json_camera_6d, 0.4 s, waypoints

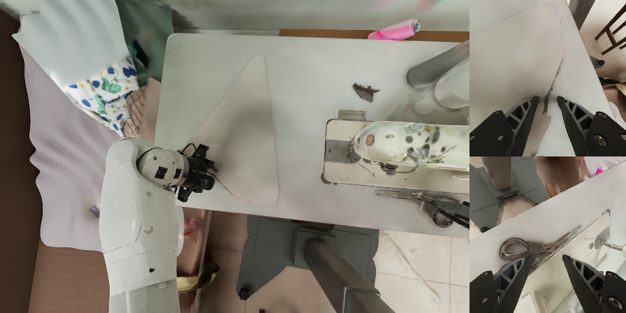R 512 124 500, -26 -19 95, -79 -52 -32, 51. L -70 55 588, 39 20 90, -38 92 -4, 33. Camera 599, -9 -9 -99
{"right": {"position": [0.512, 0.124, 0.500], "rotation": [-0.553, 0.833, 0.019, -0.791, -0.518, -0.324], "gripper": 0.051}, "left": {"position": [-0.070, 0.055, 0.588], "rotation": [0.839, 0.327, -0.435, -0.382, 0.923, -0.043], "gripper": 0.033}}

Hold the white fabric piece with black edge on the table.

{"right": {"position": [0.512, 0.124, 0.500], "rotation": [-0.553, 0.833, 0.018, -0.791, -0.519, -0.324], "gripper": 0.051}, "left": {"position": [-0.069, 0.055, 0.591], "rotation": [0.838, 0.328, -0.435, -0.384, 0.922, -0.044], "gripper": 0.032}}
